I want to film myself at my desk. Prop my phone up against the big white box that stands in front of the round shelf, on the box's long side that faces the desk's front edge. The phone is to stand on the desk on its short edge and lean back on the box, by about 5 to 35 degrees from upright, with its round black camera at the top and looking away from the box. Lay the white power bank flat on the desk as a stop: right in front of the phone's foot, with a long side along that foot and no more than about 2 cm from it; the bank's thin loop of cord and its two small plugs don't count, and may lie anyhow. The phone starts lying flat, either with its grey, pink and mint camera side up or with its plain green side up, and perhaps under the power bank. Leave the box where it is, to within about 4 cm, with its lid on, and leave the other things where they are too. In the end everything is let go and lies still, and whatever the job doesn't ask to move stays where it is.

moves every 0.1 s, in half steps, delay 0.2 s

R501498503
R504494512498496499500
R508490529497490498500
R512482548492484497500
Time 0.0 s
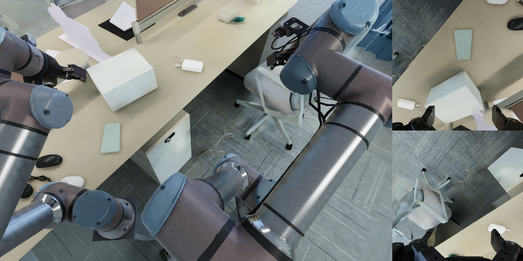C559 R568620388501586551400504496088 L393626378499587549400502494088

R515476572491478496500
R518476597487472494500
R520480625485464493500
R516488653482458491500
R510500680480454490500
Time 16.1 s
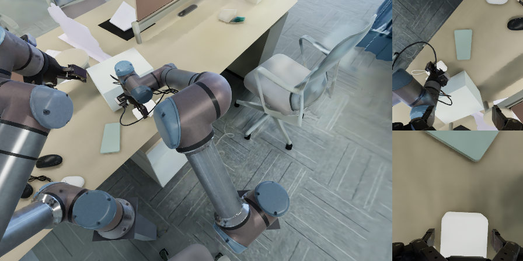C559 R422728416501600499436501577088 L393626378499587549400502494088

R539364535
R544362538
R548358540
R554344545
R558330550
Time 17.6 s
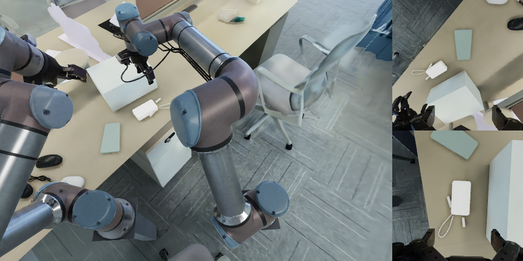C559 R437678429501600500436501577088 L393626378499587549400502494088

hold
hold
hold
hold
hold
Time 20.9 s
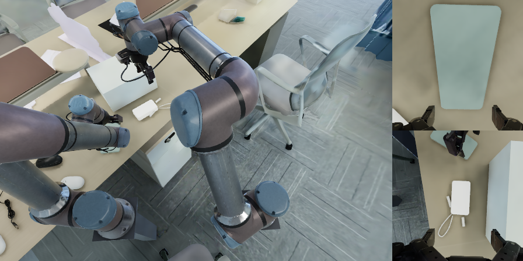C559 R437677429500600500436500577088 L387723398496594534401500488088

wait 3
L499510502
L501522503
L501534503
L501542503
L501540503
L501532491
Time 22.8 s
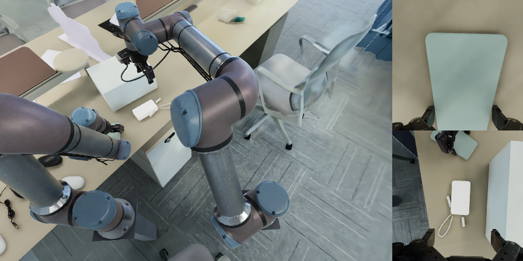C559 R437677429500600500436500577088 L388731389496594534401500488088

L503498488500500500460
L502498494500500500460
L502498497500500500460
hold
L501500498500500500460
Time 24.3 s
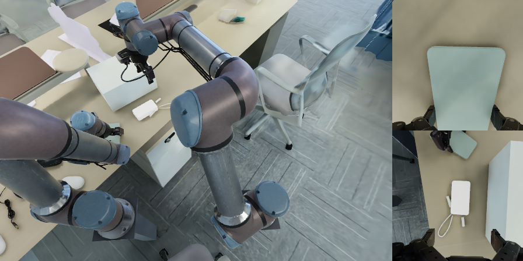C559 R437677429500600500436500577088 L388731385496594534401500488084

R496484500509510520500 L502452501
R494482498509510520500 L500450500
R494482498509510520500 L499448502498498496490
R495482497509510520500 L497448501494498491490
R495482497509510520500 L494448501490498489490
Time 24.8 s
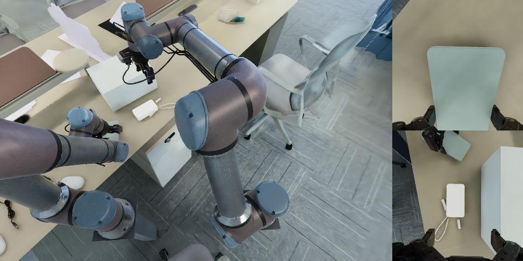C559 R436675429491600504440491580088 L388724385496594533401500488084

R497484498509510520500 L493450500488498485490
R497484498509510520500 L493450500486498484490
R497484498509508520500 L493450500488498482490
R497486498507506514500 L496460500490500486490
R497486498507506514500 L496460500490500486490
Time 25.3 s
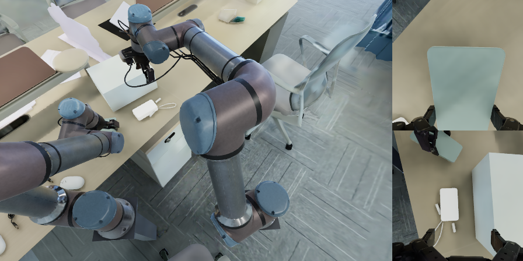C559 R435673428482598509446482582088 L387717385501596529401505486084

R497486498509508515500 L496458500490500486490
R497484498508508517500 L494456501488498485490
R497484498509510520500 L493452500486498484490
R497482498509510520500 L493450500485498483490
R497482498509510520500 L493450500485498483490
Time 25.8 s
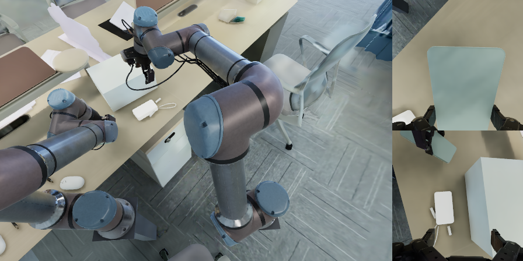C559 R435671428474596514450474583088 L387711385508597523402512486084

R497486498507508514500 L496460500490498486490
R497486498507506514500 L496460500490498486490
R497486498506506516500 L496458500490500486490
R497484498508508517500 L494456501488500485490
R497484498509508520500 L493452500486500484490
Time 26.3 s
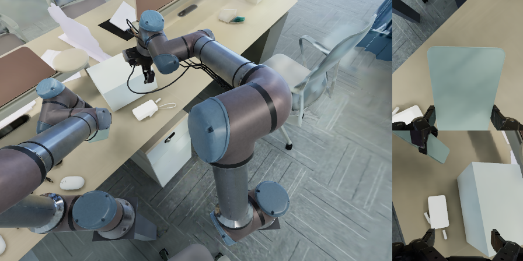C559 R434669428467592519457467584088 L386705385516597516403518484084

R497482498509510520500 L493450500488498482490
R497482498509510520500 L493450500486498481490
R497486498507508514500 L494462501490498486490
R497486498507508514500 L494462501490498486490
R497486498507508514500 L494460501488498485490
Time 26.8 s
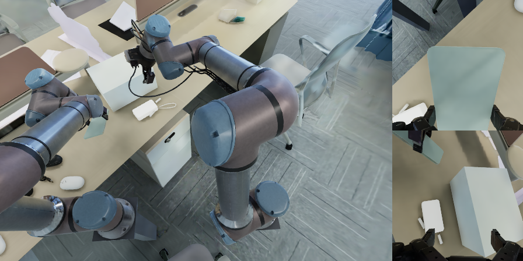C559 R434668427460588524463460584088 L385698385523597510405524482084

R497486498508508517500 L494456501488498485490
R497484498509508520500 L493454500486498484490
R497484498509508520500 L493452500485498483490
R497482498509508520500 L493450500485500483490
R497486498507506514500 L496462500490500486490
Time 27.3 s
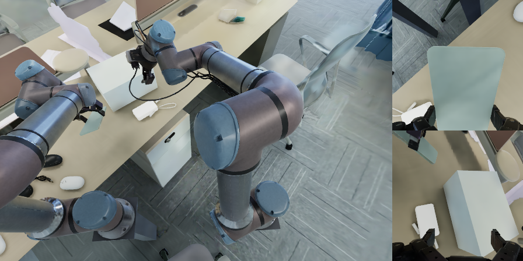C559 R433666427453583530471454584088 L384692385531595504407531479084

R497486498507508514500 L496462500490500486490
R497486498506508516500 L496460500490498486490
R497484498508508517500 L493456500488498485490
R497484498509508520500 L493452500486498484490
R497482498509510520500 L493452500485498483490
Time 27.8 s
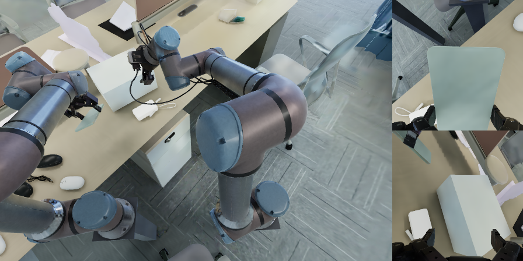C559 R432664427447578535478448583088 L384685384538593498410536477084

R497482498509510520500 L493450500485498483490
R498486496507508514500 L494462501488498485490
R498486496507508514500 L494462501490498486490
R498486496507506514500 L494460501488498485490
R497484498508508517500 L493456500488498485490
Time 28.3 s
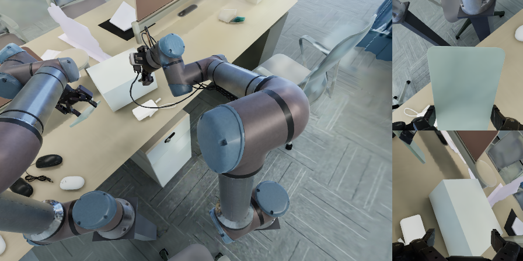C559 R431662427442571541487443581088 L383678384545589492413542473084

R497484498509508520500 L493454500486500484490
R497482498509508520500 L493452500486500484490
R497482498509510520500 L493450500486500481490
R498488499506508516500 L494462501490498486490
R498488499506508516500 L494460501490498486490
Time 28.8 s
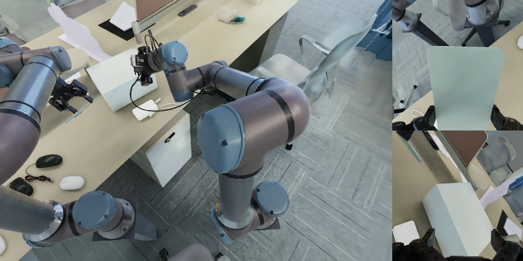C559 R431659426438564546496439579088 L382672384552584486417546470084

R497490498506508516500 L494460501488498485490
R497490498508508517500 L494456501488498485490
R497488498508508517500 L493454500486498484490
R497488498508508517500 L493452500485498483490
R495486497509508520500 L493450500485498483490
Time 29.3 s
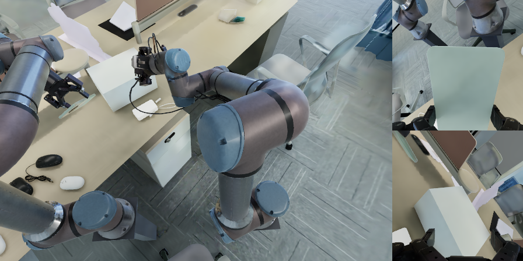C559 R430657426435556551505436576088 L381666384558579482421551467084

R498490496506506516500 L494462501490498486490
R498490496506506516500 L494460501490498486490
R496490495506506516500 L494460501490498486490
R495488497506508516500 L492456502488498485490
R495488497508508517500 L492454502486498484490
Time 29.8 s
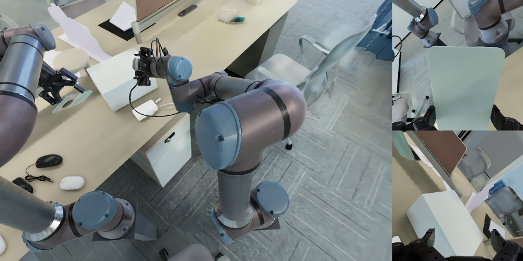C559 R430655426432548556513433573088 L380659384564573477425554462084

R497488498508508517500 L492454502486498484490
R497490498506508516500 L493458500486500484490
R497490498507508514500 L494462501488500485490
R497492498506508513500 L494464501490500486490
R498492499506506513500 L494468501490498489490
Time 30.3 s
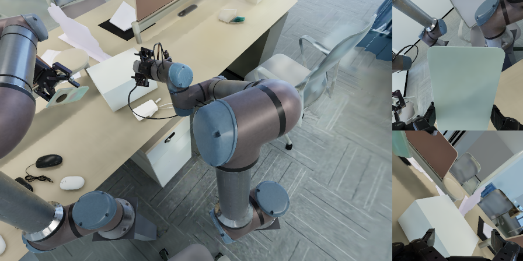C559 R429653425431540560522432570088 L379653384570566473430557458084

R498494499504506512500 L494470501492498490490
R498494499505504510500 L494474501492498490490
R498494499503504509500 L494476501494498491490
R498496499505504508500 L496478502494498491490
R499496497503504507500 L497480501494500494490
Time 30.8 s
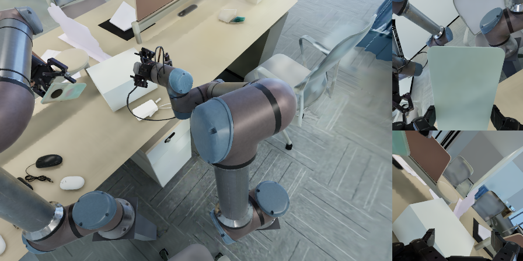C559 R429652425430533564529432567088 L379648384574560470433559455084

R499496497503504507500 L497482501494500494490
R499498497501504506500 L497484501494500494490
R498498499501502506500 L497486501496500495490
R500498500501502506500 L496488502496498495490
L496488502
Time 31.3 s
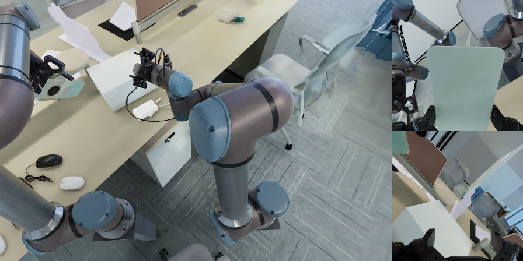C559 R429651425430530566533432565088 L378645384576557468435560453084

R500498500502502504500 L496490502498498496490
L497490501
R498500499502502504500 L497492501498500496490
R498498499 L497492501
L499492502498500496490
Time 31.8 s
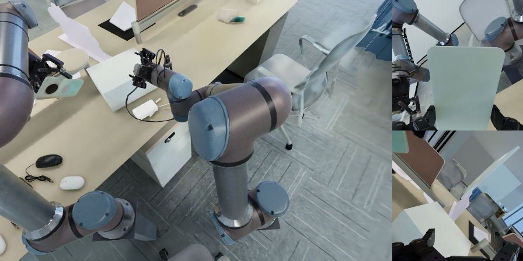C559 R429650425430527566535432564088 L378643384577555468437561452084

R500498500501502503500 L499492502
L499492502498500496490
R500498500501502503500 L497492501
L497492501498498496490
R498498499502502504500 L497492501
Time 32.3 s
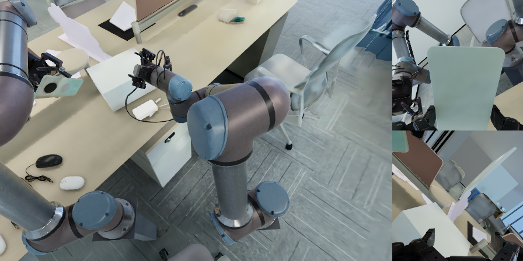C559 R428650425431526567537432564088 L378642384578554467437561452084

L499494502497498498490
L499496502
hold
hold
hold
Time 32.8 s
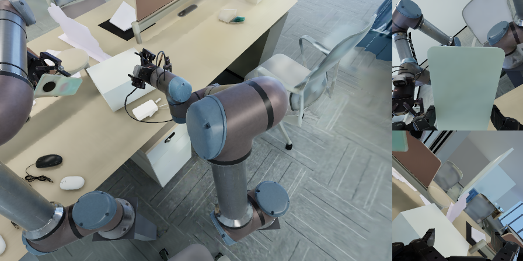C559 R428650425431524568539432563088 L378641384579552467438561451084

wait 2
R488498497
R457496486503502502500
R407490466508506505500
R355484440513508513500
R312480405518512521500
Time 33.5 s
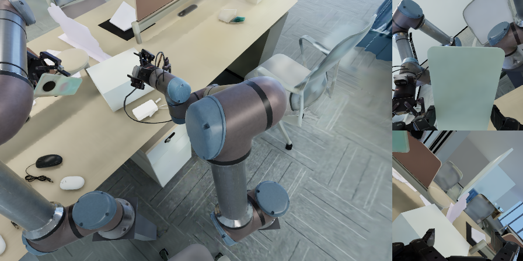C559 R426650424431523569539432562088 L378641384579552467439561450084

R287480365518514528500
R330484383513510525500
R335486358512510529500
R350490346509510530500
R365494341507510530500
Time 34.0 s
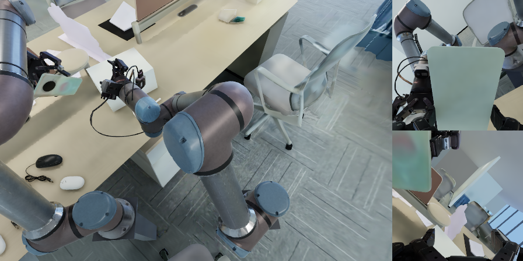C559 R401648411433511574549432555088 L378641384579552467439561450084

R392496361504508527500
R429498400501506520500
R459500438501504513500
R478500467500502507500
R489498484
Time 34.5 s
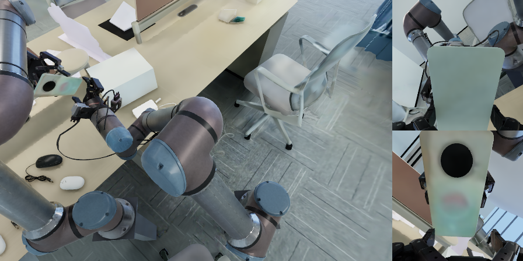C559 R383647390436500577560437550088 L377641384579552467439561450084

R495498492
R498498496
hold
hold
hold
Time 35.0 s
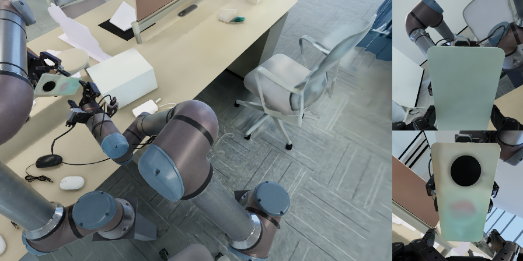C559 R381647387436498577562439550088 L377641384579552467439561450084

hold
R497500508
R494502513503500499500
R491502518
R490504520504502498500
R488502518
R487500516
R487500516
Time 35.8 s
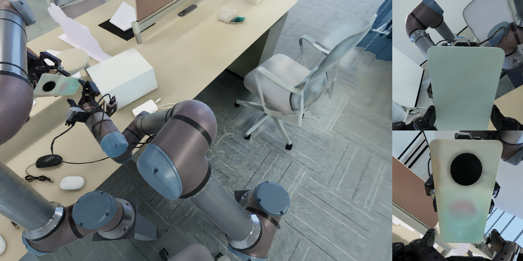C559 R380647388437498577562438549088 L378641384579552467439561450084

R489500514
R490500512
R492500512
R492500512
R493500510
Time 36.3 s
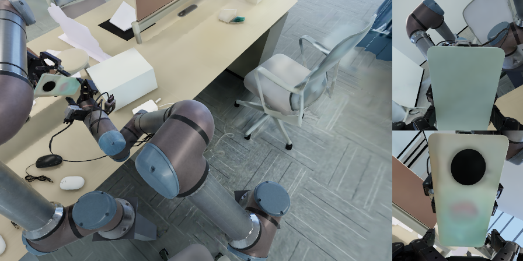C559 R378647391437497578562438548088 L378641384579552467439561450084

R492500509
R493500507
R491494503
R487490501
R487490501
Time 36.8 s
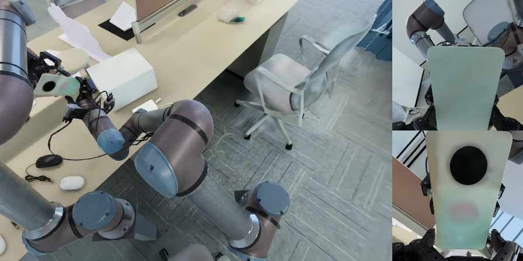C559 R377647392437497578562438548088 L378641384579552467439561450084

R490492501
R493496500498500499460
R497498501498500499460
R497500501500500500460
hold
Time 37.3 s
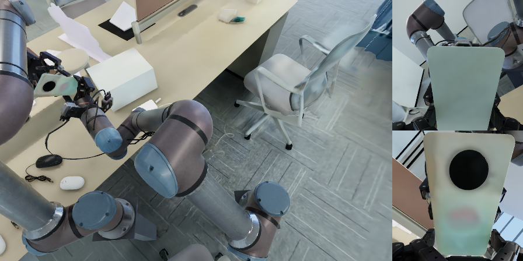C559 R375646392437497578562438548088 L378641384579552467439561450084

R500498500500498500460
R500498500500498500460
R500498500500498500460
hold
hold
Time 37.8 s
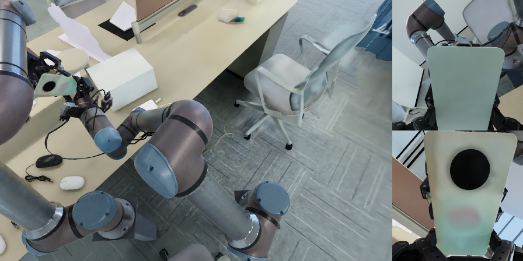C559 R375646392437498578562438548081 L377641384579552467439561450084

hold
hold
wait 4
L500500500500500500514
hold
hold
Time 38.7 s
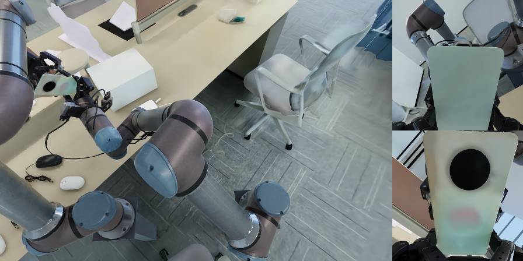C559 R375646393437498577561438548081 L377641384579552467439561450084

hold
hold
hold
hold
R503496499
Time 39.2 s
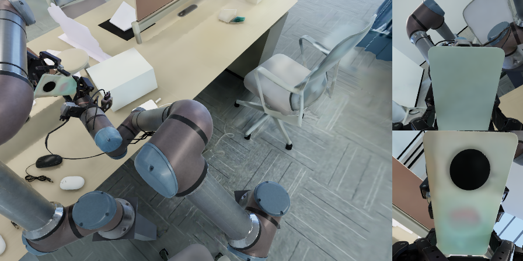C559 R375646392437498577561438549081 L378641384579552467439561450088

R503496499
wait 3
L490496508
L481492514
L475490520
L456476520
L442462520
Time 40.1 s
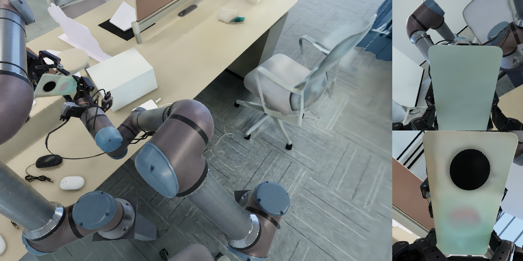C559 R375645392436498577561438549081 L377640385579552467439561450088

L450418515
L462378511
L477392506
L487420501
L493454500
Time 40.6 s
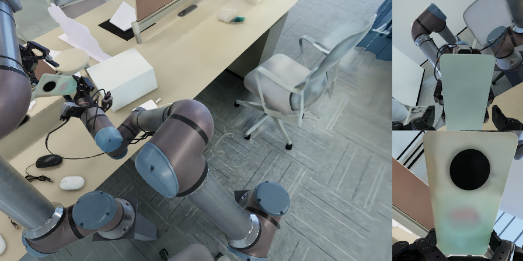C559 R375645392436498577561438549081 L370631387579552467439561450088

L496478500
L497490501
L497496501
hold
hold
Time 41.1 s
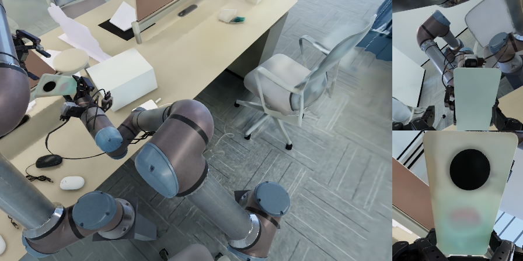C559 R375645392436498577561438549081 L369623388579552467439561450088

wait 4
R503516514496500500490
R515554550481502497490
R538614603460504496490
R572682654433508493490
R568662634441508495490
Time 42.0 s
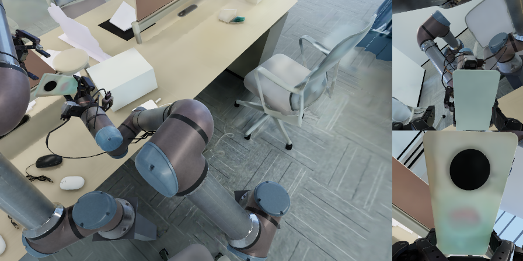C559 R376647394437500577561439550081 L369623388579552467439561450088

R602706656421514497490
R584658614439512499490
R618698626422520502490
R652726626409530505490
R629688600423526505490
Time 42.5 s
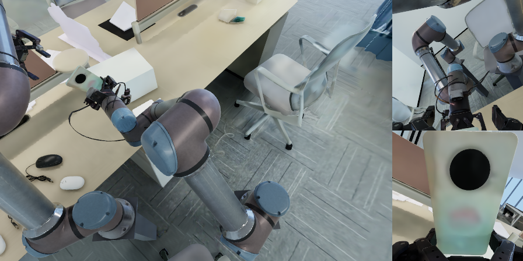C559 R387672415441527576563456564081 L369623388579552467439561450088

R648698591416532508490
R645680570420532510490
R626650553432530509490
R593608534451522506490
R558566516471514505490
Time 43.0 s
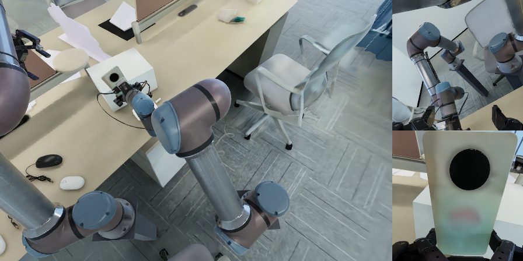C559 R407701431450555566573486567081 L369623388579552467439561450088

R532536506483508504490
R515518503492504502490
R507510500
R504506500
R503504499
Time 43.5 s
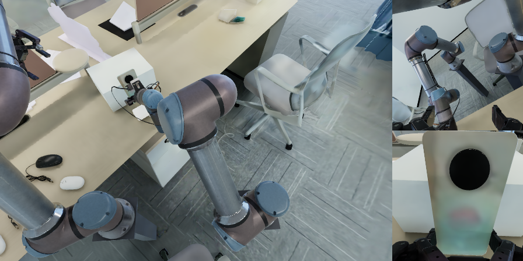C559 R416712434453565560578499562081 L369623388579552467439561450088

hold
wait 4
R500510500
R500522500502498501490
R500524500
R500532500
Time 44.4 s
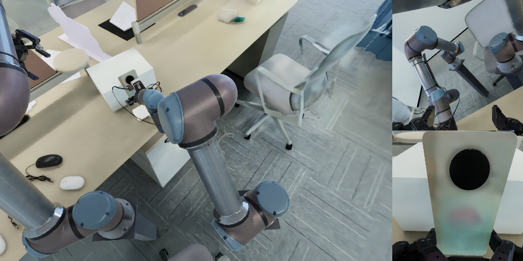C559 R416713434453565560578500562081 L369623388579552467439561450088

R500538500
R500542500
R500546500
R500542500
R500534500
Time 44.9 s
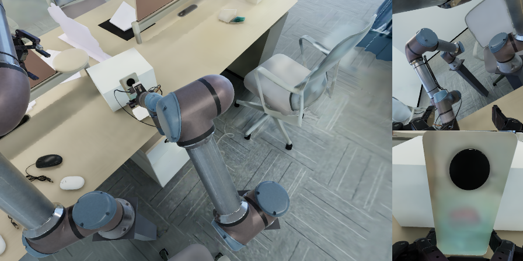C559 R416718434452565560578500563081 L369623388579552467439561450088

R499524502
R499514502500500500514
R499508502500500500507
R499502502500500500507
R499500502502500501507
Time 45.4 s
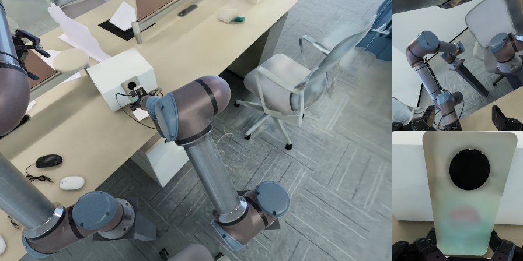C559 R416723433452565559578500563081 L369623388579552467439561450088

R499498502501500503505
hold
hold
hold
hold
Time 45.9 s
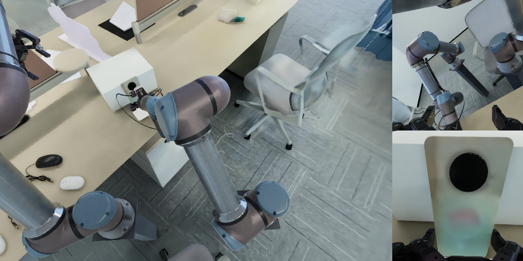C559 R416723434452564560578500563087 L369623388579552467439561450088

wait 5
R508498491
R515494481
R522490474
R527482470
R529482466
R530442465
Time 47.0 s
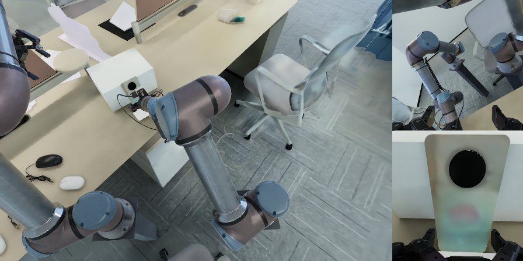C559 R418723432452564559578501563088 L369623388579552467439561450088

R532402461
R533364460
R534340458
R535326456
R526364467
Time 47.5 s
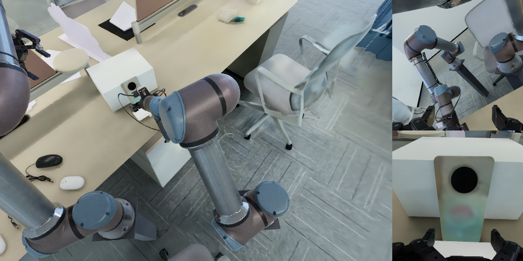C559 R422713426452564559578501563088 L369623388579552467439561450088

R527360465
R519400474
R514430483
R508458488
R503478495
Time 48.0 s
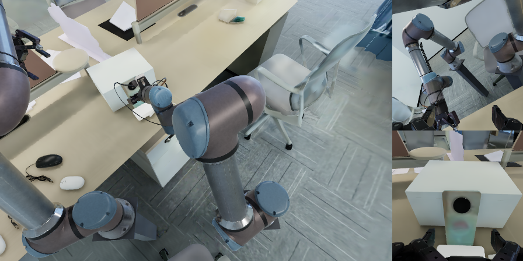C559 R426693421452564560578501563088 L369623388579552467439561450088

R502488497
R501492498
R500496500
hold
hold
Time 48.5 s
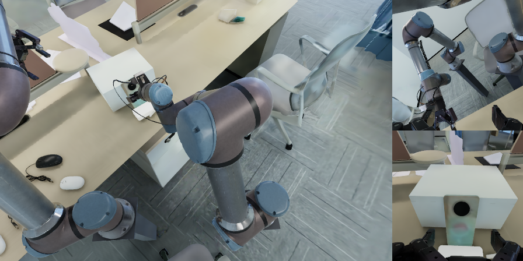C559 R427689420452564560578501563088 L369623388579552467439561450088

hold
hold
hold
hold
hold
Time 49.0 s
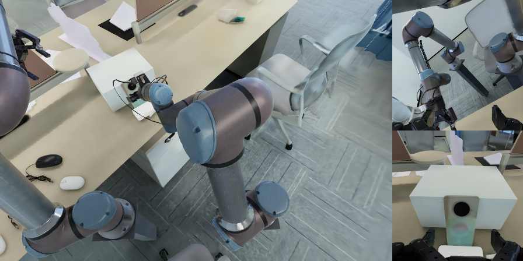C559 R427688420452564560578501563088 L369623388579552467439561450088

hold
hold
hold
hold
hold
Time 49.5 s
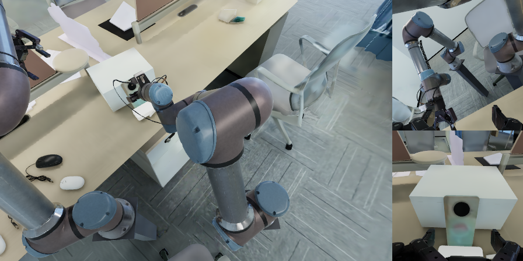C559 R427689420452564560578501563088 L369623388579552467439561450088

hold
hold
